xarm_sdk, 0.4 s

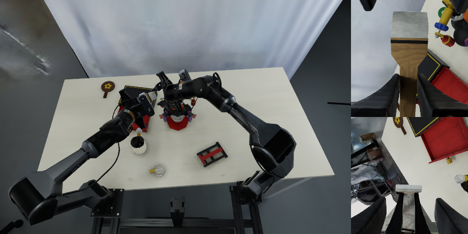R 308 54 332, 35 70 -62, -54 -39 -75, 51. L 316 130 290, 84 -20 -50, -54 -39 -75, 17. Camera -161 4 934, 53 -2 -85, -5 -100 -1
right.set_servo_cartesian([308.1, 54.4, 332.1, -129.9, 13.7, -38.0])
right.set_gripper_position(436)
left.set_servo_cartesian([316.0, 130.0, 289.8, -123.9, -26.0, -87.0])
left.set_gripper_position(147)

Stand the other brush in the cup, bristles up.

right.set_servo_cartesian([314.7, 67.4, 323.9, -129.9, 13.8, -38.0])
right.set_gripper_position(437)
left.set_servo_cartesian([316.0, 129.6, 290.0, -123.9, -26.1, -87.1])
left.set_gripper_position(17)
